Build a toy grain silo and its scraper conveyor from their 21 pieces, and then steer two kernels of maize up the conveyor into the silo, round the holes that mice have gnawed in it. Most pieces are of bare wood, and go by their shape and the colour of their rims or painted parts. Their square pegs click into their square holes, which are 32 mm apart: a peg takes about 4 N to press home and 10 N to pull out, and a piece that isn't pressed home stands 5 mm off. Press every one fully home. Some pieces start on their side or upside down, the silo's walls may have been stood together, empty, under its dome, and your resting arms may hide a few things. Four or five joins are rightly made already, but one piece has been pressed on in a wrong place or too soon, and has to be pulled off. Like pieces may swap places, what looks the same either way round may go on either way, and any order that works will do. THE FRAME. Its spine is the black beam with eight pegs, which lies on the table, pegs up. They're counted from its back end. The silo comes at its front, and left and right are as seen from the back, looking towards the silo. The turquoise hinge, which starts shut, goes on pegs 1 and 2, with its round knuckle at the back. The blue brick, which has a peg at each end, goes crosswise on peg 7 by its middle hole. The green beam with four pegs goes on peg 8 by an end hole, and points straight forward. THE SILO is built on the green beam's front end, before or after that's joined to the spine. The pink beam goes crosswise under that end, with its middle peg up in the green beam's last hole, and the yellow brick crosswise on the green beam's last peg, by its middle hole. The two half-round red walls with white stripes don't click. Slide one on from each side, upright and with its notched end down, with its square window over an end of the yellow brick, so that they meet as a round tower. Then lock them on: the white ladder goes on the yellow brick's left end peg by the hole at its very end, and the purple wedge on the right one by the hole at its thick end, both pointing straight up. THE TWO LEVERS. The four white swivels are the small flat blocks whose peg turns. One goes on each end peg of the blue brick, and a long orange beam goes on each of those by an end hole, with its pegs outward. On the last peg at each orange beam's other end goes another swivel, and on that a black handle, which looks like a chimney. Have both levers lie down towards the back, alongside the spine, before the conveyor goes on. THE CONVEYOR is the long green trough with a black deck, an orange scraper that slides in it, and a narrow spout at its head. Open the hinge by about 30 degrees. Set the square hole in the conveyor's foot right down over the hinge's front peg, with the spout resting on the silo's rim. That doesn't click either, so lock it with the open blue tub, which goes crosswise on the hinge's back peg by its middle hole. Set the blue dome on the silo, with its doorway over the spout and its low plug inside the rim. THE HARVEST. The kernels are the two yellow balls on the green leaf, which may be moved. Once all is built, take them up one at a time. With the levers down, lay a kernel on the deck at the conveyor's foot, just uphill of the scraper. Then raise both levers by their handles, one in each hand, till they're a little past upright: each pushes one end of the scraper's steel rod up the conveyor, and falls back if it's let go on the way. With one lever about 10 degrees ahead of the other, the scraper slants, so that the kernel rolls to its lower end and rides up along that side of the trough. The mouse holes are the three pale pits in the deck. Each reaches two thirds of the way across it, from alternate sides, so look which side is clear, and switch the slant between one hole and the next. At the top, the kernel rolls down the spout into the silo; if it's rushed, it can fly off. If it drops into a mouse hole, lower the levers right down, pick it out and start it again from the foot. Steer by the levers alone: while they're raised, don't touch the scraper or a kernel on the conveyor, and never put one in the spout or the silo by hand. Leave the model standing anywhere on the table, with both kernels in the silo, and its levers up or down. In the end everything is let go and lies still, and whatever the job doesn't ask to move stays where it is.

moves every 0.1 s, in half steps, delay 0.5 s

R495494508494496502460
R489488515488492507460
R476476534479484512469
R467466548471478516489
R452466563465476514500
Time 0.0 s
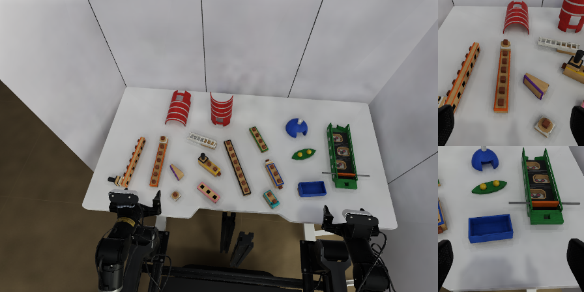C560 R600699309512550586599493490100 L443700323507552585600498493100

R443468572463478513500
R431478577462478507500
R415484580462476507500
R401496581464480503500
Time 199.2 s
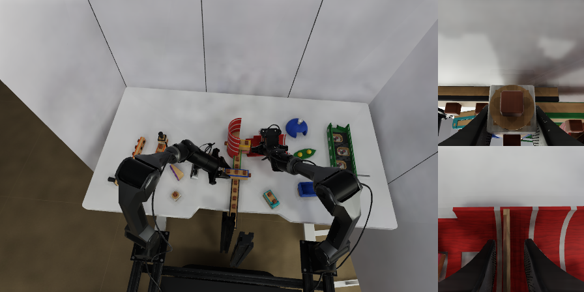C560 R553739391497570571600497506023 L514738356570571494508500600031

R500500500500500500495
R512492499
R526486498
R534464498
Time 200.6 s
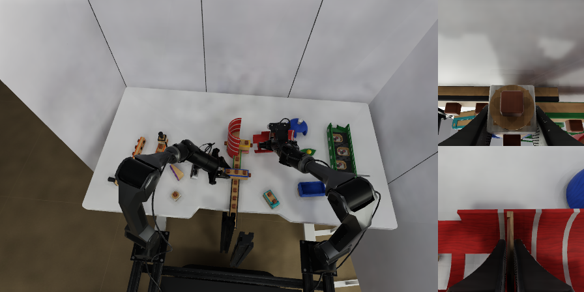C560 R560729390497571570600498507005 L514738356570571495508500600031

R504492500
R502496500
hold
hold
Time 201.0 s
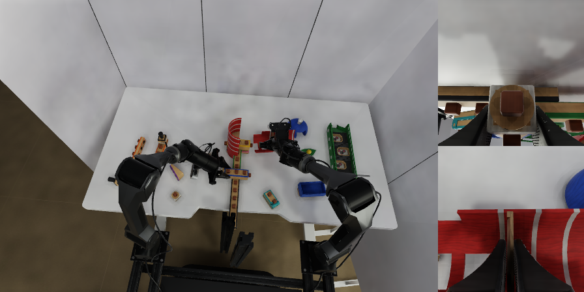C560 R560729390497571571600498507005 L514738356570571495508500600031

hold
hold
R506488496499494492495 L500500500500500500525
R511472491501490484495 L500500500500500500525
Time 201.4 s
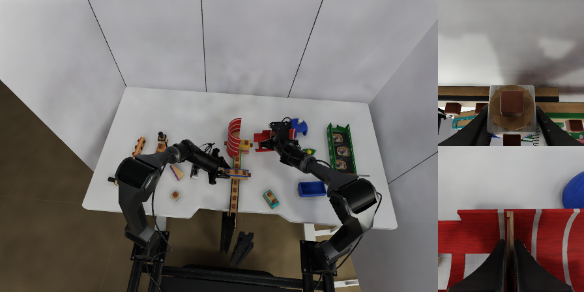C560 R560727390497570571600498506005 L514738356570571495508500600031

R514464473501466454495 L500500500500500500521
R513464455499446428495 L500504498
R510474443497430406495 L486492499
R506488435497422396495 L472478500
R506494437496422392495 L452450501502502502500
R508492443498420390495 L436432500502504502500
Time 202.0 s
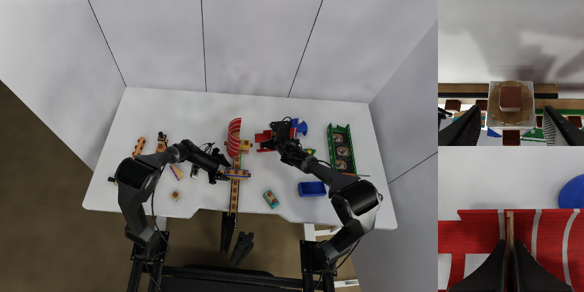C560 R562724389499570571599489512005 L514738357570571495508500600054

R511486451502422388495 L456398497524522500474
R511480457504424387495 L481370493544538501474
R511476461506426385495 L516356495564554502486
R512472465506428383495 L538354497576562501500
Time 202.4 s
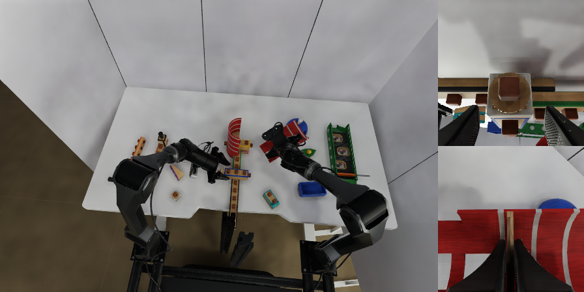C560 R564719379508569572561439551005 L510732357571570496508498600054

R510474469508434383495 L563366510582564500500
R506476472510438385495 L578374521586562500500
R502494478512450407495 L595392539584558498500
R501510484509462429495 L608412553582554498500
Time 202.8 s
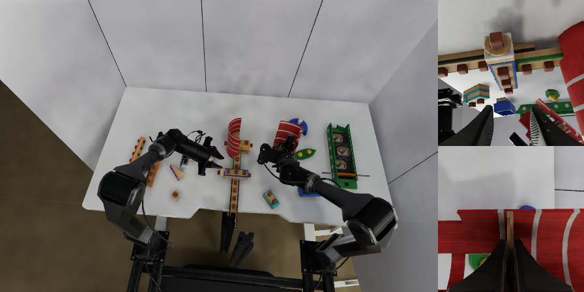C560 R566716373514562578500422562005 L507713359572569500522477595029

R499514490507478459495 L622452560572546499500
R498510496505488480495 L631480561564540500500
R498510498501496490495 L610508550546524499500
R498510498500498494495 L585526540528514500500
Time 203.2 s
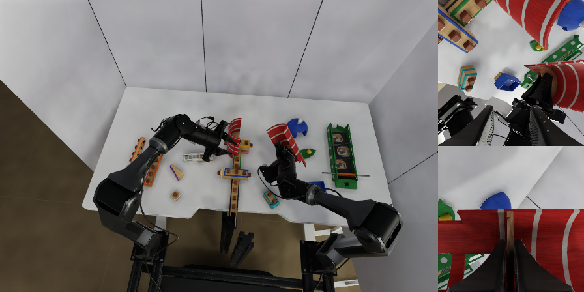C560 R567712368518548586436440548005 L520688361576565507549436560029

R500512498500498494495 L546526527514504501500
R500510498 L523518518508500501500
R500508498 L509512515506498502500
R500506498 L505508514
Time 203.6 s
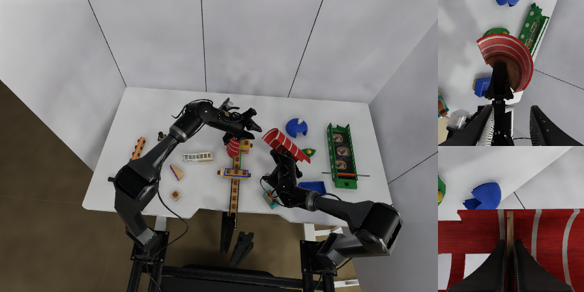C560 R567712368517543589424449539005 L540681369580560509557421521029

L505510512
L505510512
L505510510
L502508506
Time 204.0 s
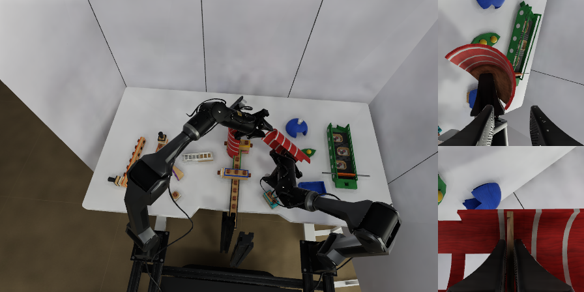C560 R567713367517543589422451539005 L545683370580559510558420515029

L500504504
hold
hold
hold
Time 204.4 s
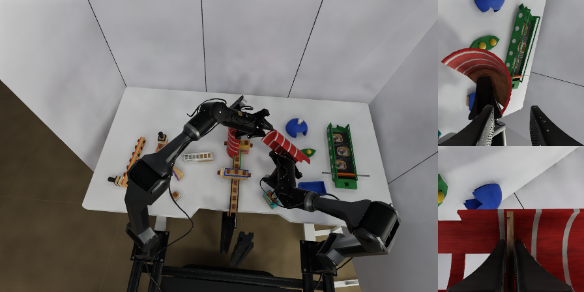C560 R567713367517543589422451539005 L546684372580559511558420515029

L514512503
L530524506498498502500
L541530507
L545534507
L537526507
L530520506
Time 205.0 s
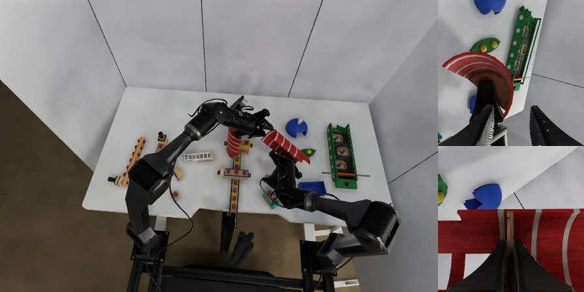C560 R567713367517543589422451539005 L547685372579560512558420514029

L518510505
L510502501
L502498502500498500471
L500496500500498500471
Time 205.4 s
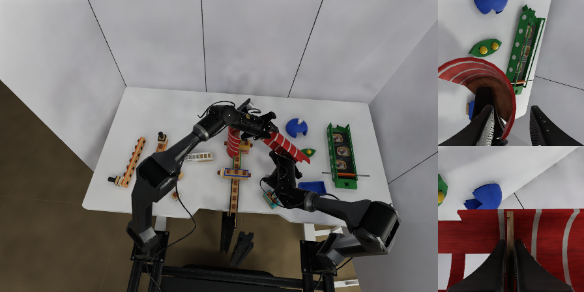C560 R567713367517543589422451539005 L553691373579561511559421515029

L500496500500498500485
hold
hold
hold
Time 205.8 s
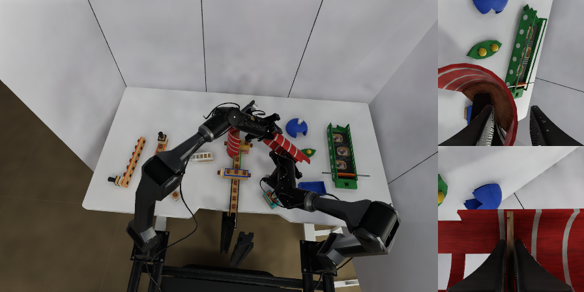C560 R567713367517543589422451539005 L555693374578561512559421515010

hold
hold
hold
hold
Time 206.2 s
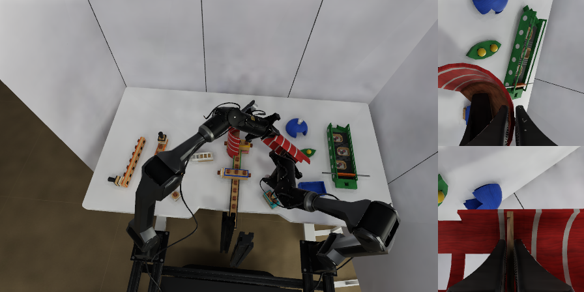C560 R567713367517543589422451538005 L555692374578561512559421516005

R500498500500500500523
R500498500500502500523
R500498500500500500517
L502496498
L502496498
L502496498
L502496498
hold
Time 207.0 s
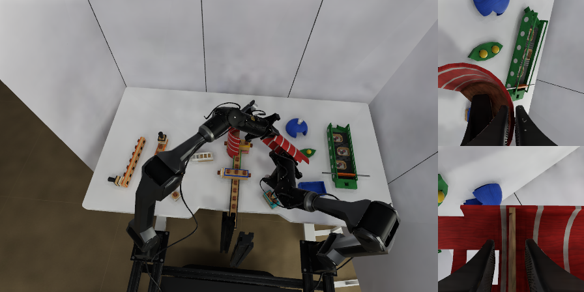C560 R567713367517542589422451539027 L555693374578562513560421515005

hold
R495490480
R491482461
R490476445
R494474438
R501486458
R506496476
R507504491
